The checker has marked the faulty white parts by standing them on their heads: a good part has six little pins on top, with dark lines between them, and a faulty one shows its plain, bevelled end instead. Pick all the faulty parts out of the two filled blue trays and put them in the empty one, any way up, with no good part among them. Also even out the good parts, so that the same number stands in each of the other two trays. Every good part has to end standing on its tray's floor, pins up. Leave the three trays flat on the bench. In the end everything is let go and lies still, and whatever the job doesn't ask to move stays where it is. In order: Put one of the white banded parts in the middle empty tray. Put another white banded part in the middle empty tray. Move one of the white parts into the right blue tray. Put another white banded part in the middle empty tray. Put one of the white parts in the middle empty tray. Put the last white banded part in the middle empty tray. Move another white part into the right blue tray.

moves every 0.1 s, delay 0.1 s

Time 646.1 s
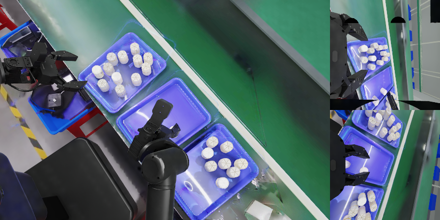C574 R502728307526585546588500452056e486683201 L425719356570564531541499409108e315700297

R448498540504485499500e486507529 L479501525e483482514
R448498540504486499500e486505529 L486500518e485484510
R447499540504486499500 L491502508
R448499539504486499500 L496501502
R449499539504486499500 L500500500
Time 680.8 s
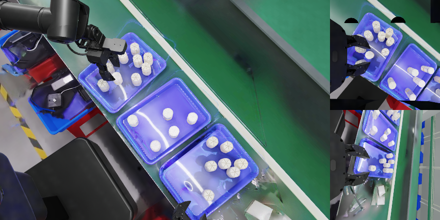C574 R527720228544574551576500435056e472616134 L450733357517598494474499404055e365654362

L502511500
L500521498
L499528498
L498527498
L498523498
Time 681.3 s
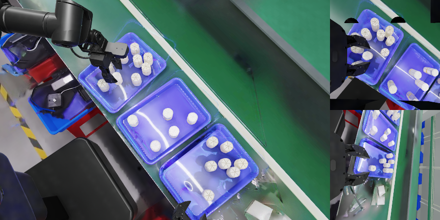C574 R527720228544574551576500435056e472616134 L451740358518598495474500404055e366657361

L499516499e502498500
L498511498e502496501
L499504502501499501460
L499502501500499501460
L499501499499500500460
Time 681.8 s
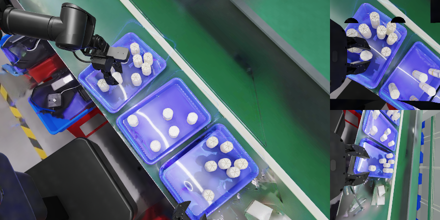C574 R527720228544574551576500435056e472616134 L451746358517598495474500403042e366657361

L499500499500500500464
L499500500500500500464
L500501498499500500464
L500494498
L499488500
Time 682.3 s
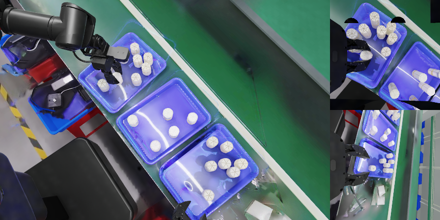C574 R527720228544574551576500435056e472616134 L451746357517598495474499403037e366657361

L501470500
L502457500
L513452492501498499490
L521454484501494499490
L524470481500495499490e527491498
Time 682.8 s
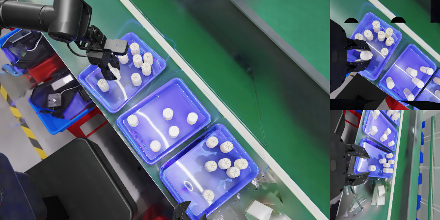C574 R527720228544574551576500435056e472616134 L452730354516599495477499403037e368653362

L521485487500496499490
L510497495
L503499499
L499500502
hold
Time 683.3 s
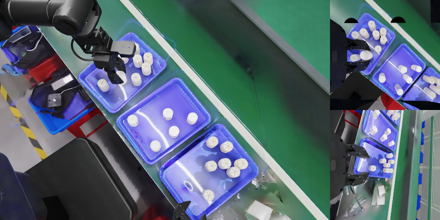C574 R527720228544574551576500435056e472616134 L459724349517598496481499402037e377651361

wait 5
L508500493500498500490
L515500485500496500490
L531500470500494500490
L541500461500491500490e540491488
L547501455500490500490e543486485
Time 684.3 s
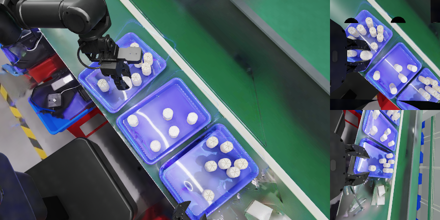C574 R527720228544574551576500435056e472616134 L467724340517598497488499401037e385652358

L545501461502490501490
L536515467501491501490
L527527476501491500490
L511538489500492501490
L502542494500495501490
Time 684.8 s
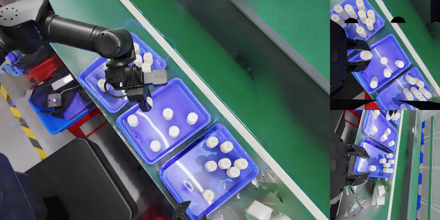C574 R527720228544574551576500435056e472616134 L486730323518598501505500400037e402652350

L499537500
L499530497
L500519498
L500513499
L501506499499500500520
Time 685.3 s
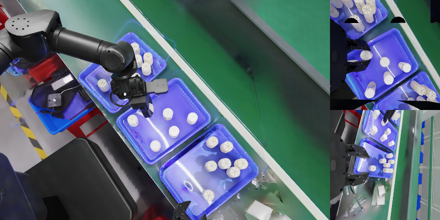C574 R527720228544574551576500435056e472616134 L486745322517599501509500400037e402659348

L501502499499500500520
L500500500500500500518
L500500500500500500509
hold
hold
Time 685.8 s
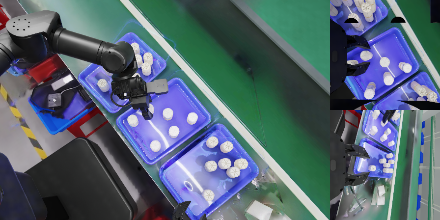C574 R527720228544574551576500435056e472616134 L486746322517599501509499400055e402659348

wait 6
L500491500
L500483500
L501464504501500497500
L500450506501499494500
L492458528502498486500
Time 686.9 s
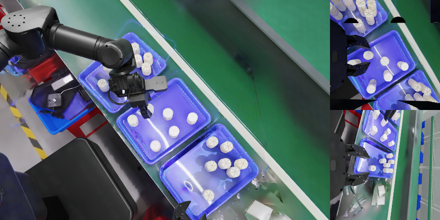C574 R527720228544574551576500435056e472616134 L485736322518598501509499400056e398657350

L484474547503497479500
L474492556502496479500e414517524
L474498550502497479500e416516512
L477506544502497481500
L479510538502498484500
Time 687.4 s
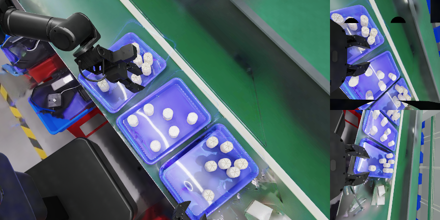C574 R527720228544574551576500435056e472616134 L478727348552585508515500401056e366659361

L486514520501499490500
L490516510501499494500
L496510500500500497500
L496506500
hold
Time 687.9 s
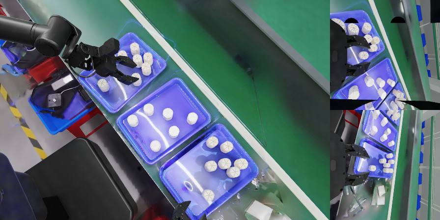C574 R527720228544574551576500435056e472616134 L473732357563577511517500401056e350660360

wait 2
L500505500
L500511499
L499521499
L499528500
L498527500
